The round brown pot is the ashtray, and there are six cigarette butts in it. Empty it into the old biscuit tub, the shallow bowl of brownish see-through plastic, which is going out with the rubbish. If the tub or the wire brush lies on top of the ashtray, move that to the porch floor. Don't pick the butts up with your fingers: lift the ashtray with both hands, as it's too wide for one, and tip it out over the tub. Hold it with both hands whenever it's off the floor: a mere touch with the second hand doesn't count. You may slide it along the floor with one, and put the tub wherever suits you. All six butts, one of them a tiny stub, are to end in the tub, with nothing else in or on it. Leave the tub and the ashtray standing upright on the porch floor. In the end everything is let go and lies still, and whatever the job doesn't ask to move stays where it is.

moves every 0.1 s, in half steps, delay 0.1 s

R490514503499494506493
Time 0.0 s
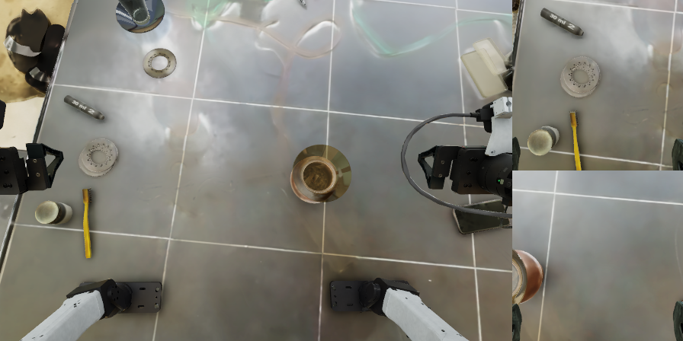C577 R586614284497587548600503500098 L406613281495587549600502507098

R480526504497490512493
R465544509494478525487
R455552510493470535490
R441566513492462547481
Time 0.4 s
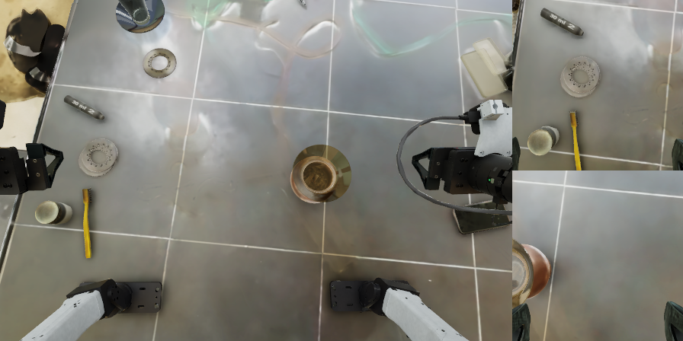C577 R584620284489589545599510505085 L406613281495587549600502507098

R429574516491454555485
R421576517491450559479
R417572519493448563486
R421560517497452558483
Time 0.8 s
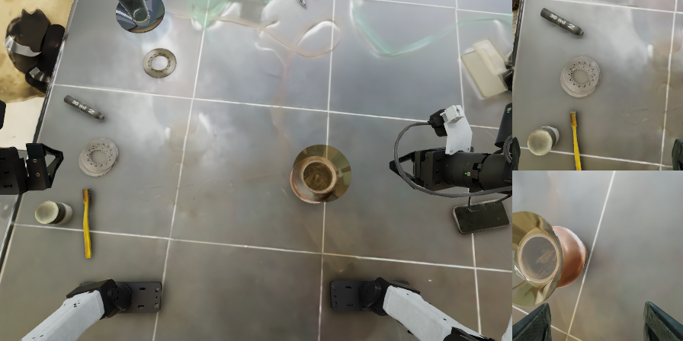C577 R575635286458586530591537522057 L406613281495587549600502507098

R427550516501458552489
R439534515507472538488
R447524515508482525493
R460508506507490515500
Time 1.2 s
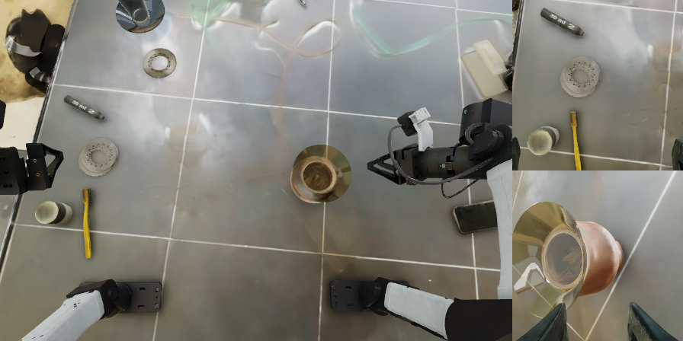C577 R566646289436575518575556534038 L406613281495587549600502507098

R474500502503494512500
R484498499503498508500
R486496501503498508500
R488496499501498506500
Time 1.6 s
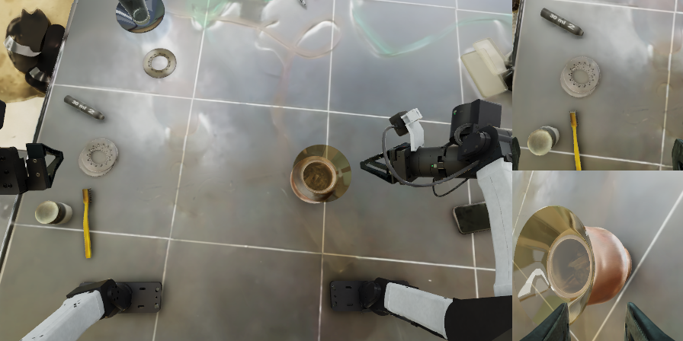C577 R564647290433572518573558537037 L406613281495587549600502507098

R488494501501498506500
R490496501
R494496501
hold
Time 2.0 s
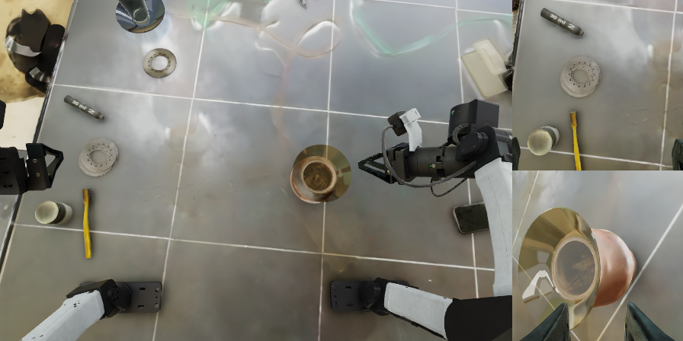C577 R562646290431571517571559538037 L406613281495587549600502507098

hold
hold
hold
R490514505
R481530510
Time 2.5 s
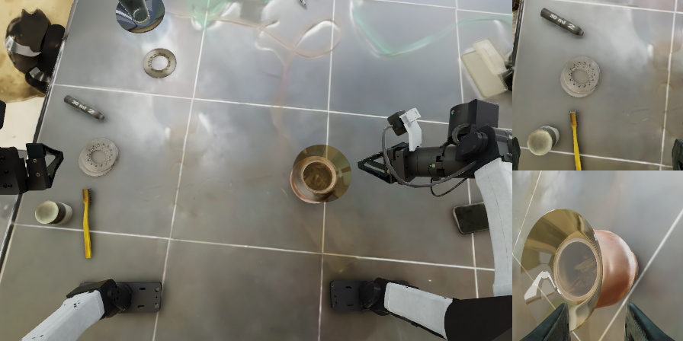C577 R562646290431570518570560539037 L406613281495587549600502507098

R467546511498500500493
R459554510494502501493
R462548505492504501494
R470542503490506501500
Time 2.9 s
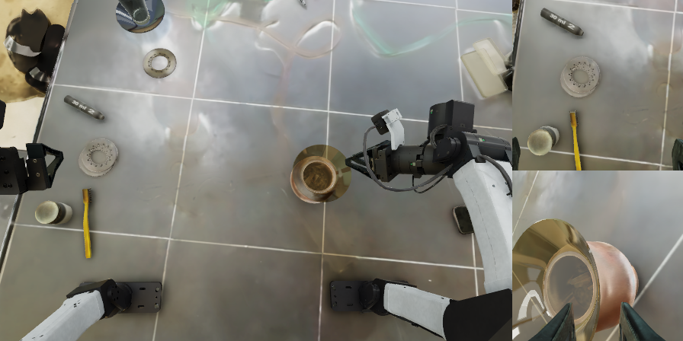C577 R556653293431570518569558543029 L406613281495587549600502507098

R482532502492506499500
R488526499492506499500
R496518498494504499500
R500514500496504496500
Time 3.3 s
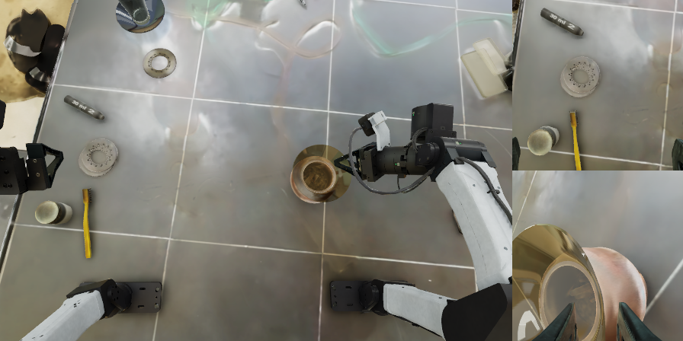C577 R552657293430569517569560541028 L406613281495587549600502507098

R504510500
R504510500
R506508499
R506508499
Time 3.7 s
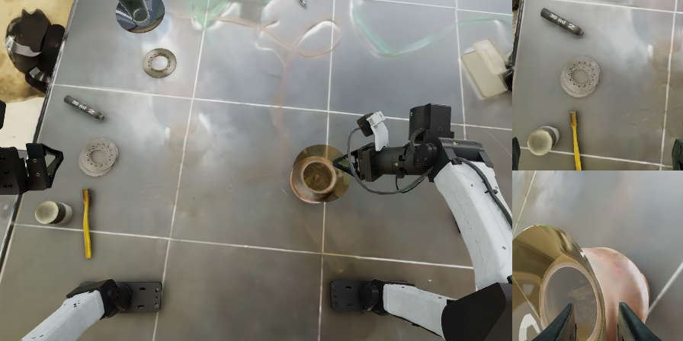C577 R551657293430569517569560540028 L406613281495587549600502507098

R506508499
R504506500
hold
hold
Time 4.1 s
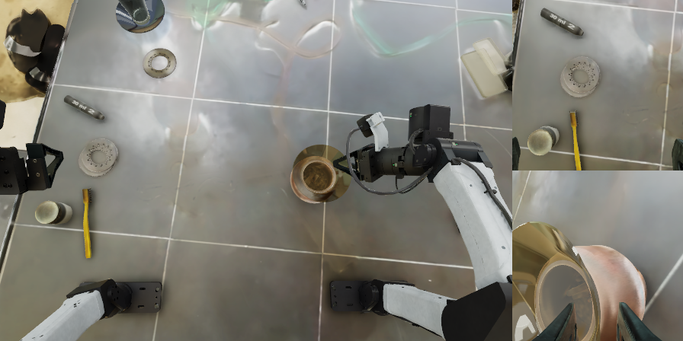C577 R552658293431571517571559539028 L406613281495587549600502507098

hold
hold
R500498500500500502473
R500498500500500502473
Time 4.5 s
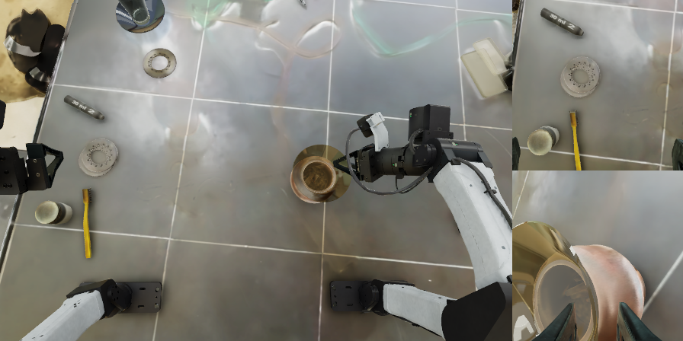C577 R552658293432571517571559539017 L406613280495587549600502507098

R500498500500500502494
hold
hold
hold
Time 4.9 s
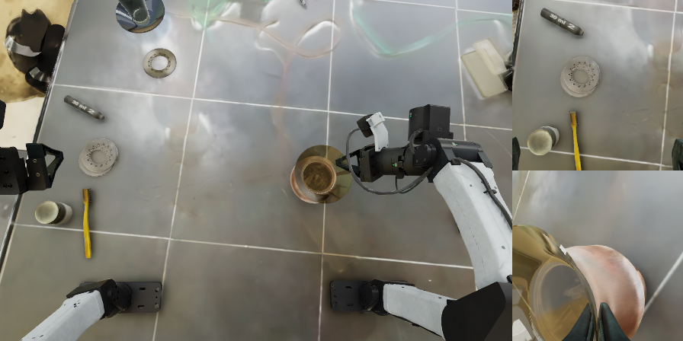C577 R552658293431571517571559538005 L406613280495587549600502507098

R500480500
R500460500
R497426516
R496394543510500499496
R488422593512500499496
R479470628508500499496
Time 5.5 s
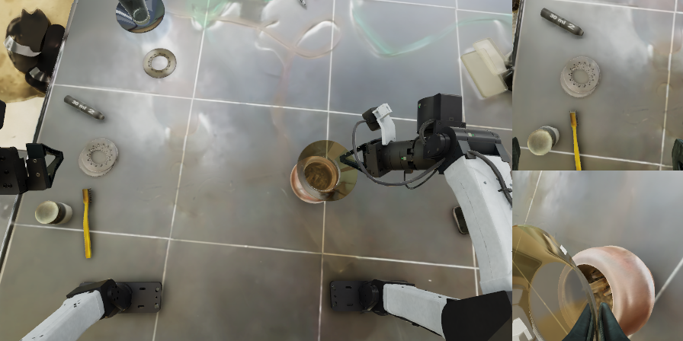C577 R552650293431571515571561536005 L406613280495587549600502507098

R474532637
R476558635
R479574622
R478580618
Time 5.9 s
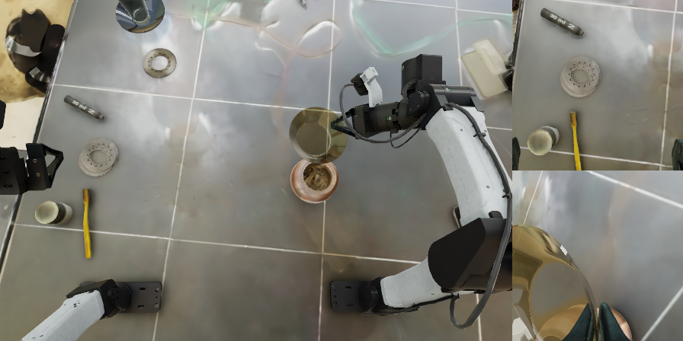C577 R549653314431571516570560539005 L406613280495587549600502507098

R481594600
R481604586
R487594559
R490580541
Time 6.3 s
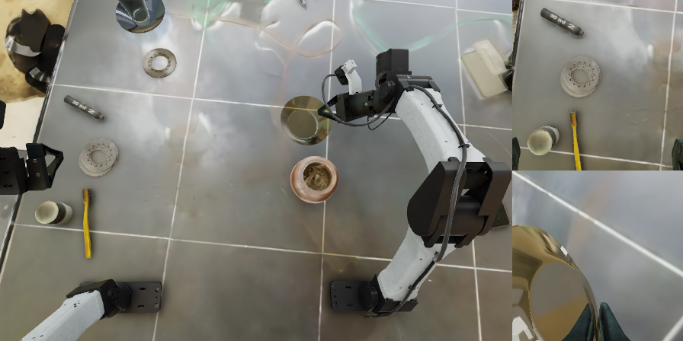C577 R546675332431571516571560538005 L406613280495587549600502507098

R492550527
R493530517
R493520509
R492520505
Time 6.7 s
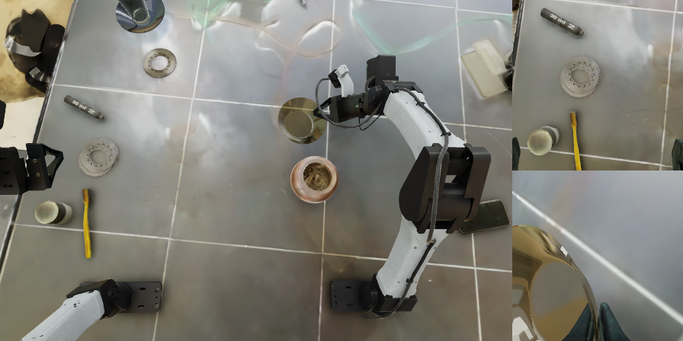C577 R546684336432571518571559539005 L406613280495587549600502507098

R492518501
R494516499
R494512497
R494510499
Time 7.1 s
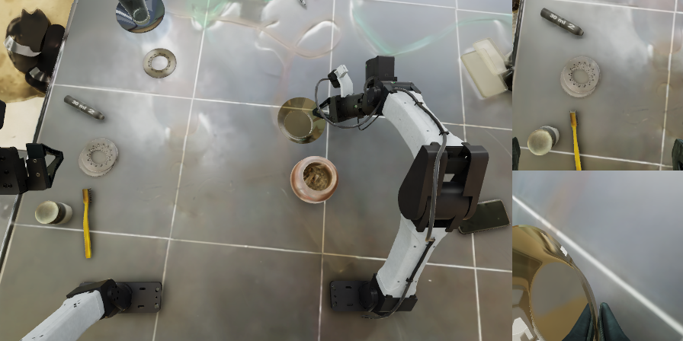C577 R546685336431571518571559539005 L406613280495587549600502507098

R494510499
R494510499
R494508499
R496506498
R498506498
R500506500
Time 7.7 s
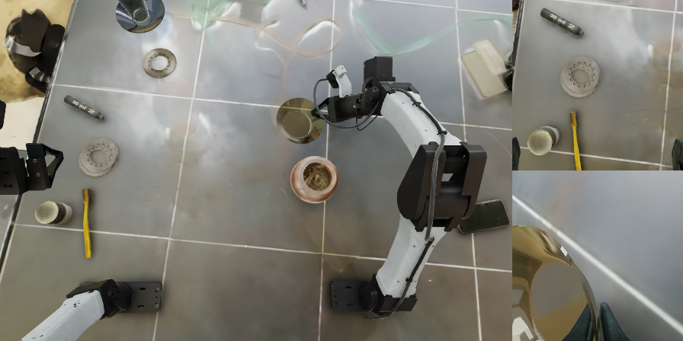C577 R545685336431571518571559538005 L406613280495587549600502507098

R500506500
R500504500
R500504500
R500504500
R502504500
R502504500
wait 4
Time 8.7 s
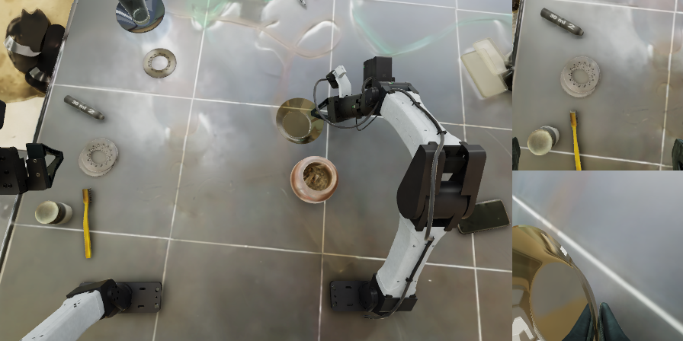C577 R545686336431570517571560538005 L406613280495587549600502507098

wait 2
R502502500500500500534 L518510502502506498500
R502502500500500500534 L536522503503514494500
R502478500500500500520 L569536506511528489500
R506454501 L595540506517540482500
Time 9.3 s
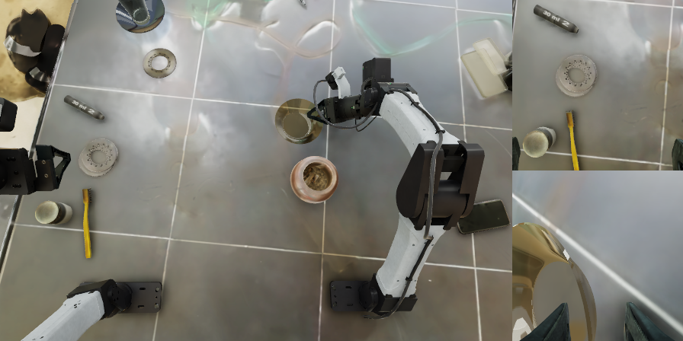C577 R544687336430570516570561538037 L409617281497587549600501503098

R512418503508500499500 L625552503520554476500
R515382507516498501500 L641562506522564472500
R538344497535494505540 L653568503519570470500
R559310489555488509540 L656570498519572468500
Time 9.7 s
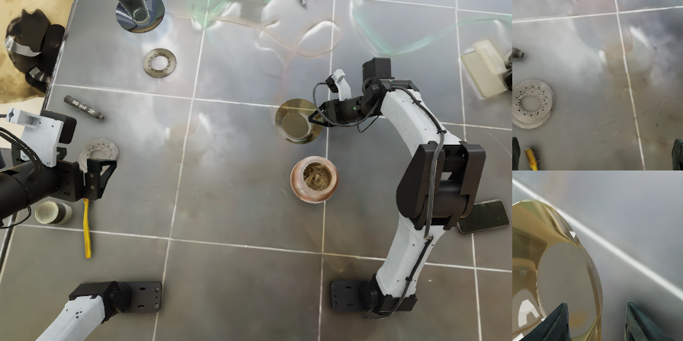C577 R545685332432573510571561535048 L426628284519580556597493477098

R589302466566486514539 L658568496519574468500
R601322441564482516522 L656568492517574468500
R593358416562480517510 L656568490517574468500
R582378402564476516500 L654574488515576469500
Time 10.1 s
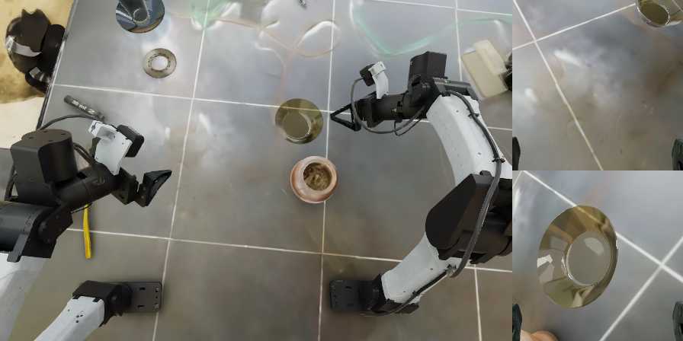C577 R561663326429567524567553552098 L450641288551568553580486442098

R554416383566474516500 L653578484511576471500
R531446373573474514500 L651578481511576471500
R500486365571474514500 L649576479513576471500
R483508375573476514500 L645578477514576473500
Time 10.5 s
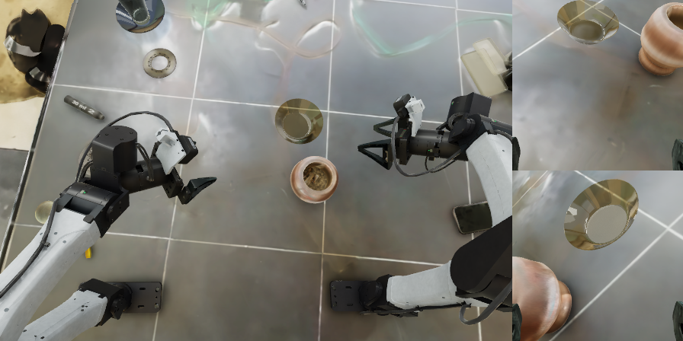C577 R571660306423556530558543569098 L475654291576553536551485415098

R470524384571478514500 L640576476514576473500
R464532393571480512500 L641568480517576470500
R466526411567484512500 L629542489521570470500
R469520426563486510500 L618530490521564470500
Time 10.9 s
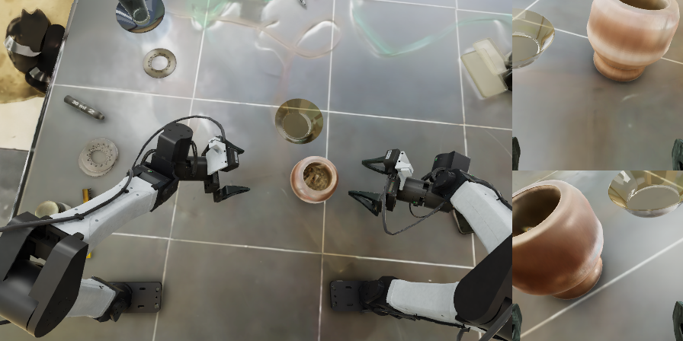C577 R566672284416543533547527584098 L498672291590543508516486402098

R478506452555490509500 L590514492520550474500
R483504467545494508500 L570506492516540478500
R493492487533500507500 L541492492511526483500
R498482500525504506500 L526484494509518487500
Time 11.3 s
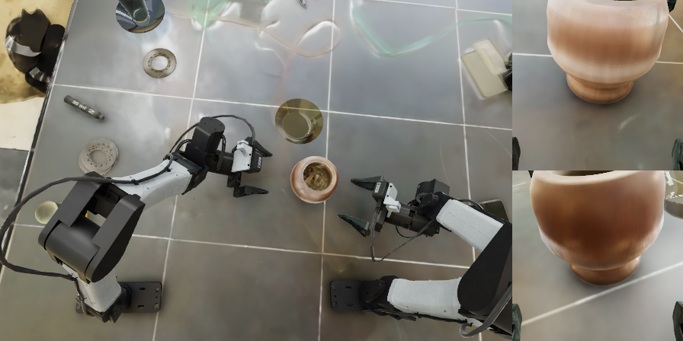C577 R562678274412534534540511591098 L511678291593535490493491401098

R503474508519506506500 L516484495507512489500
R505474508511506507500 L514484497505510492500
R505474506509506507500 L514488497503510492500
R505474508509508507500 L512488497503510492500
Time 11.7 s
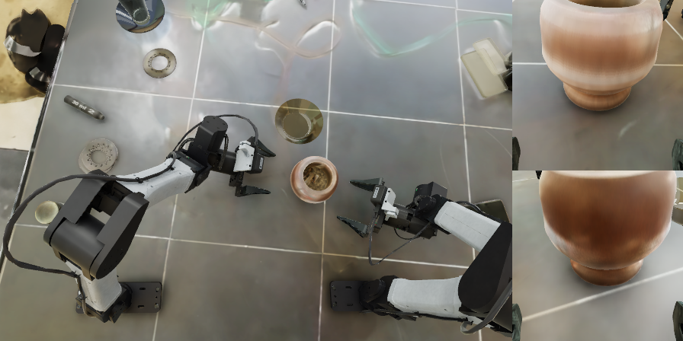C577 R561679274412533535538506592098 L512678291594533488490493401098

R503478508508506505500 L510492495503508494500
R503482506506504503500 L506494495502504496500
R502488504 L504496498
R502494502
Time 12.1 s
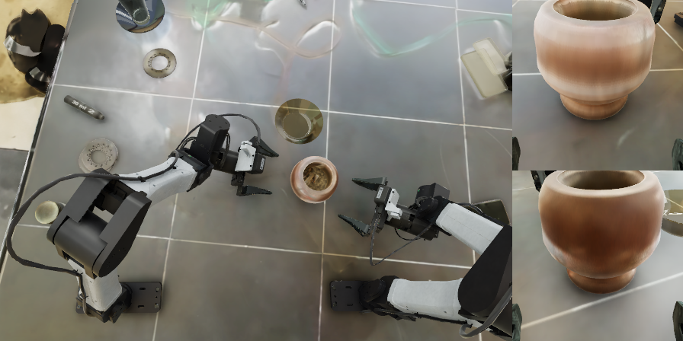C577 R562676274412529538540504591098 L514677290594530485486495401098

hold
hold
hold
hold
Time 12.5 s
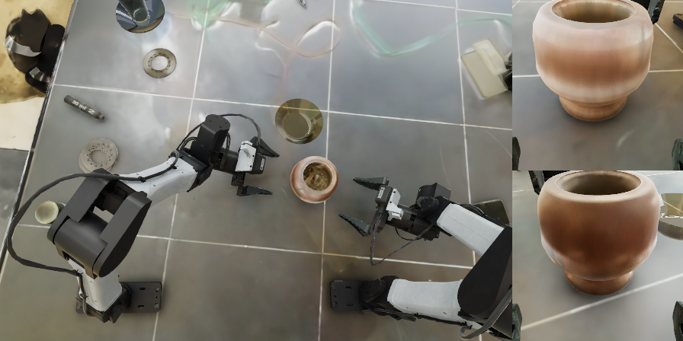C577 R562675275412528539541503591098 L514676290594530485485495401098

R498508500 L502506502
R496514502 L506512501
R490524505 L512522499
R484530503 L516530497
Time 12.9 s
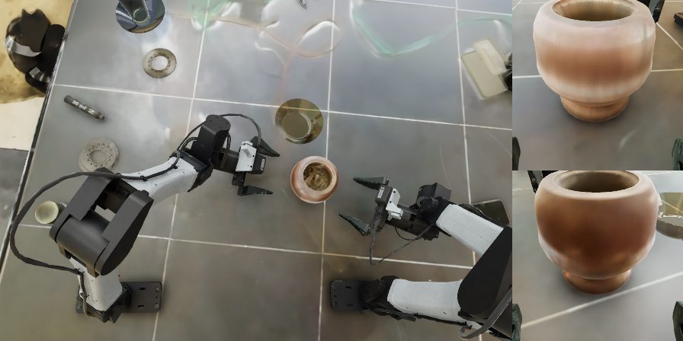C577 R562676275413529540542501591098 L515677290595529485485497401098

R476538504490500505500 L522536496
R470544503487498507500 L526542498496496504500
R458542504481500510500 L534536499496496504500
R452536504479500512500 L540532500497494506500
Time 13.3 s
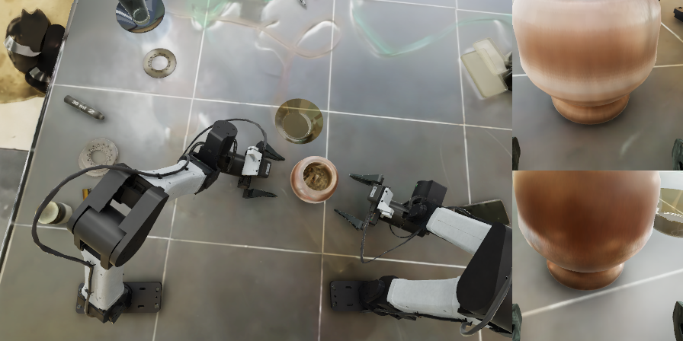C577 R561681279414529542542492591098 L519682289595528483483497401098

R446524503473500514500 L544520500497494506500
R446518501467502515500 L546512500496492504500
R454516500467504513500 L538506503496492504500
R464520497467506509500 L531508505497490506500
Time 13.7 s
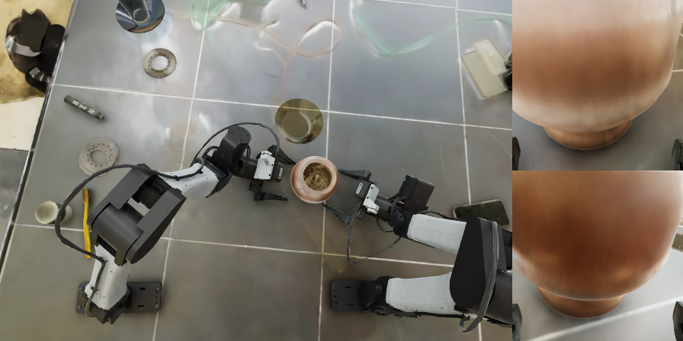C577 R553682282413526541540490591098 L527685287594528482482497402098

R474524496468506507500 L521508508497490506500
R480524498474504504500 L515508509496492504500
R488522497480504502500 L509508509498492504500
R492520497486502499500 L503508510498492504500
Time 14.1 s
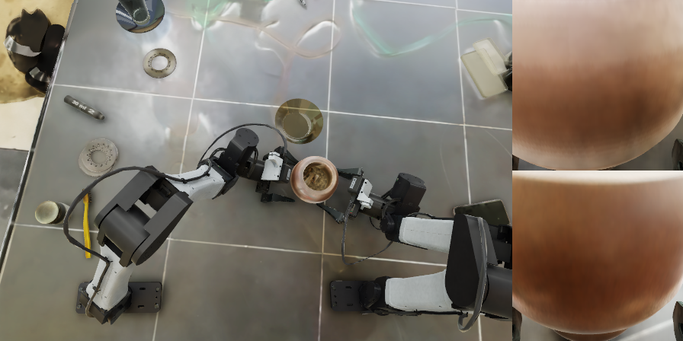C577 R550682282412526540541499591098 L530685287594528482482496402098

R493520495490502497500 L501506508498492504500
R493518495492500497500 L501506508498494504500
R493518495494500497500 L501506508498494504500
R494516497494500497500 L501506508498494504500
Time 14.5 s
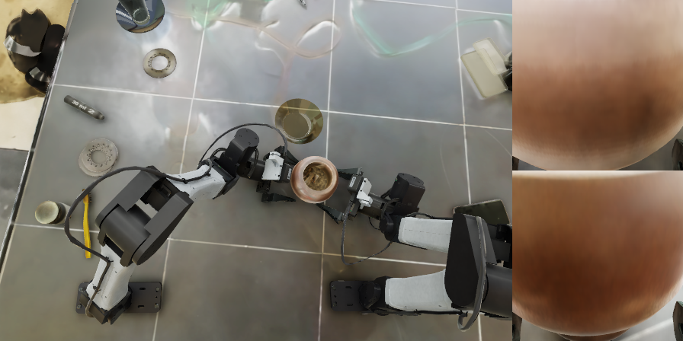C577 R549683282412527540542502591098 L530685287594528483483496402098

R496516496 L501506506498494504500
R498510498 L500504504
R500506498
hold
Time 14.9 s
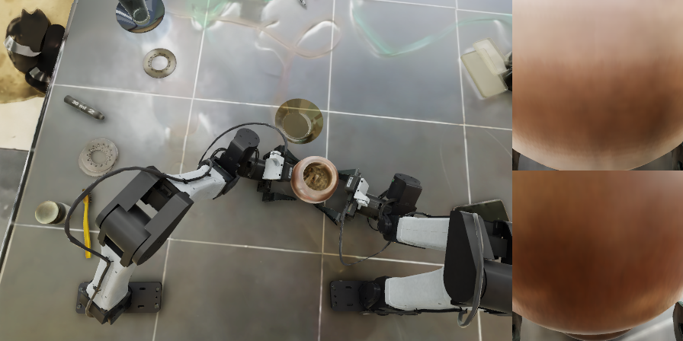C577 R549685282413529539542504591098 L531685288594530485486496401098

hold
hold
hold
hold
R498498500502500500480 L500498498500502500480
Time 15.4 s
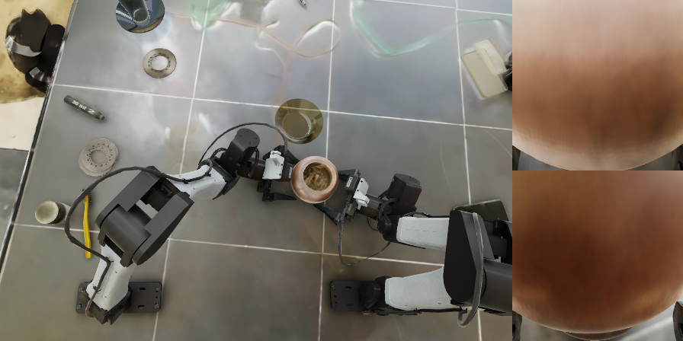C577 R549685282413530539542505590098 L531686288594530486486495401098

R498498502502500500480 L502498498500502500480
R492498501500498502472 L509492491504504496472
R488498501500496504481 L519490484503506494480
R482494498501494506491 L528484473505512492491
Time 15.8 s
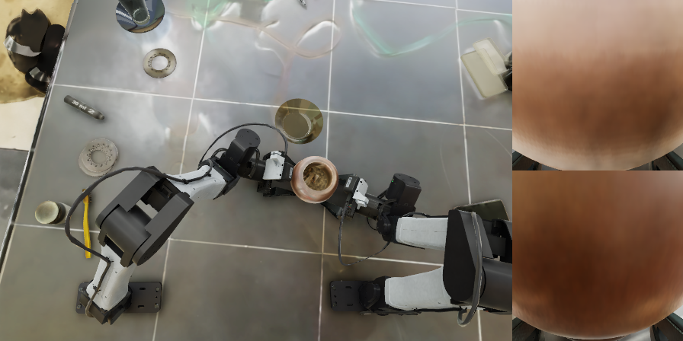C577 R548685282413529539542503591068 L531686288594531485486494401069

R476486496503490508500 L537478459505518490500
R475482492503488510500 L540472452505520488500
R473478490503484512500 L545466444507524485500
R473464490507482513500 L545444446510526481500
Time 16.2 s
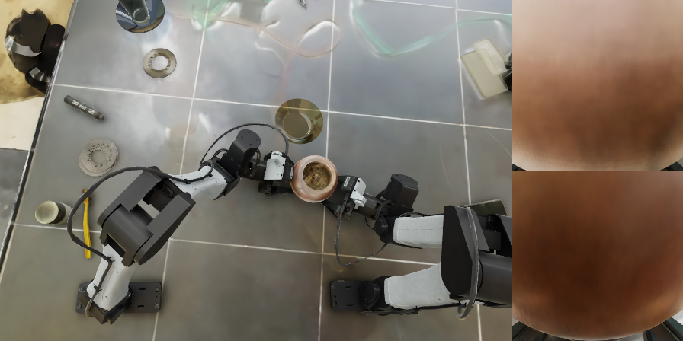C577 R548686282413529540543502590060 L531686288594530486487496401061

R473452492513480515500 L548422448514526477500
R473440494515480515500 L548404448514526477500
R474426496517480515500 L546390448514526479500
R474414500519478514500 L544378448514526479500
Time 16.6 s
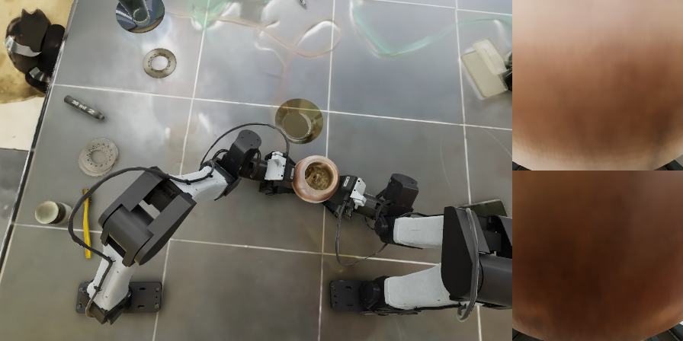C577 R548686282413530540543503590060 L532686288595529486487497401061

R474406504521478514500 L542366448516526477500
R474410506523478512500 L542372448516526477500
R475416508525478512500 L540380448516526477500
R476428506525478512500 L540392448516526477500
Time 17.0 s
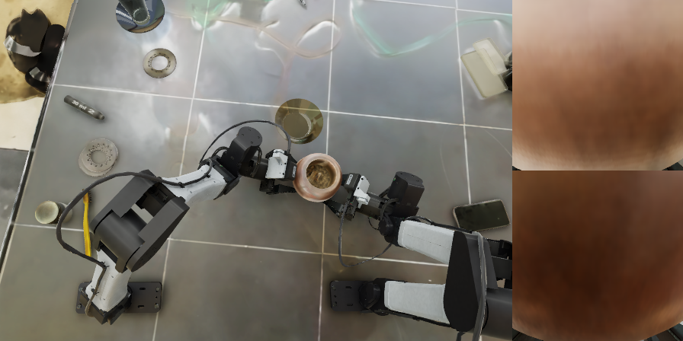C577 R548680282413530540543505590060 L532680288595529486487496401061

R474436506523480514500 L542400448516526478500
R474440504523480514500 L539404446514526479500
R474442502521478514500 L539406446514526479500
R474446498517478513500 L539410442512528479500
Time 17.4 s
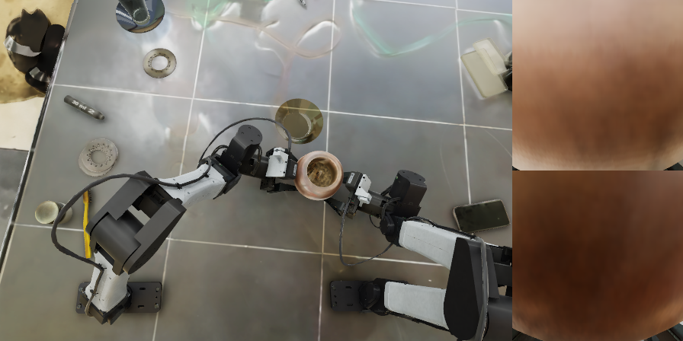C577 R548678283413529541543502590060 L532678289595529487487498401061

R474446498519478512500 L539410442512528479500
R474444500519478512500 L539410442514528479500
R474444500521480512500 L539410442514528479500
R472428498521478514500 L539396440512530477500
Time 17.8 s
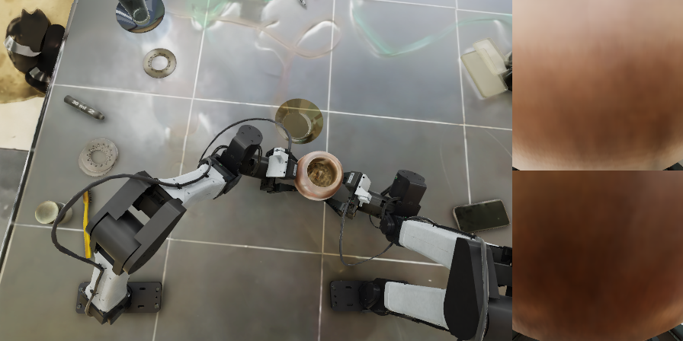C577 R548679283413530540543504590060 L532679288595530487487497401061

R470414499520478516500 L537380439512530477500
R464394499512476521500 L527364445502530478500
R460378504506474526500 L520354452494528478500
R453370514493474533500 L509350465478526480500
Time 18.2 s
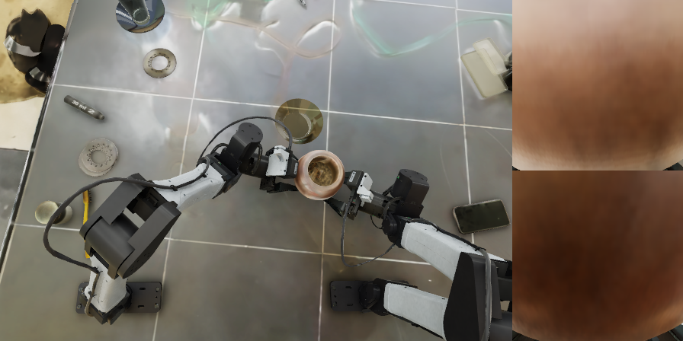C577 R547675283413530539543507590060 L532675288594530486487494401061

R447368519481474538500 L502352474466526483500
R442388525468474543500 L498378478451524486500
R440406527460476544500 L496404480443522489500
R438430526450478545500 L494432480433520494500
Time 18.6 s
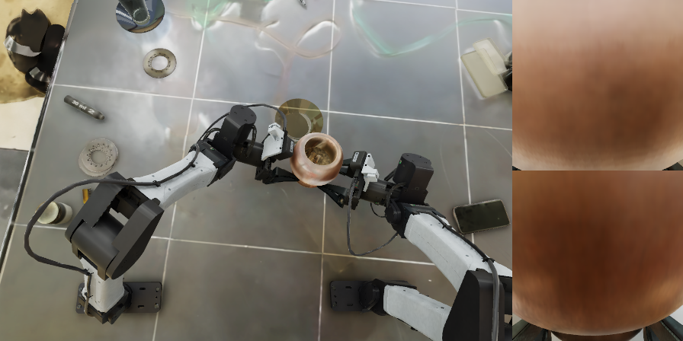C577 R543665288410526534541527587060 L528666293595527482490472404061

R438448524442480543500 L494456480428518498500
R440458521435482540500 L500462478426518501500
R439460519431482538500 L502462478424518501500
R441454517431482536500 L508454475428518500500
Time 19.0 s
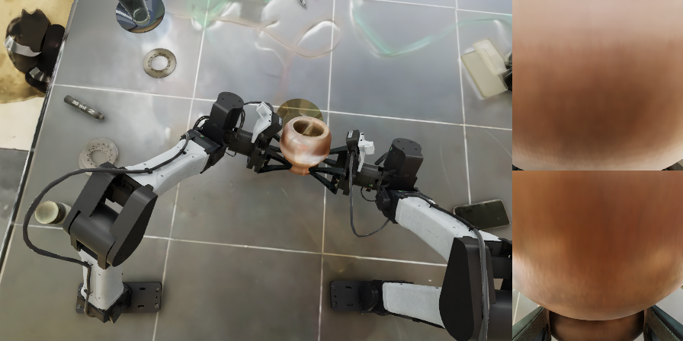C577 R538664295406519529534557574060 L522666299595523479497438421061

R443454513431482534500 L514450473430518500500
R446454503436482530500 L523450464438518501500
R449456496442482527500 L530450457446520501500
R453454490456480524500 L536450453460522498500
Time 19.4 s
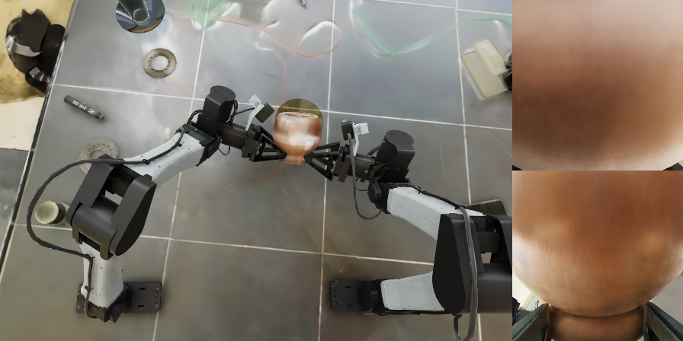C577 R535664299405515527527584548060 L518667301595519476505413451061

R455456488466478521500 L540452452469522495500
R456456484481476516500 L540452450485524491500
R456456480493474513500 L540452448497524488500
R456456478503472512500 L540452448505526486500
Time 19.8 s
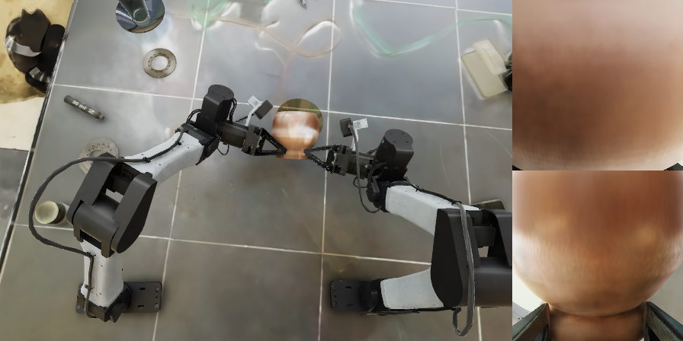C577 R534665301405514528522593529060 L518667302595517475509405470061

R456456478509472509500 L540454448509526485500
R456456478511472509500 L542454448513526485500
R456456478513470509500 L542454448515526485500
R456456476511470509500 L540454448515526485500
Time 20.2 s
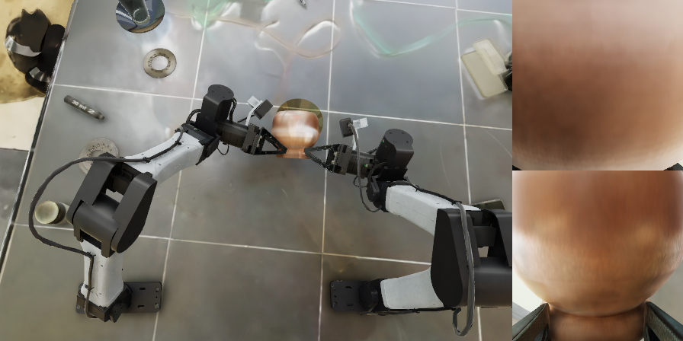C577 R534664301405514528522594526060 L518666302595517475510404473061

R456456478513470509500 L540454448515526485500
R456456478513472509500 L542454450515526485500
R456456478515472509500 L542454450517526482500
R456456478515472509500 L542454450517526482500
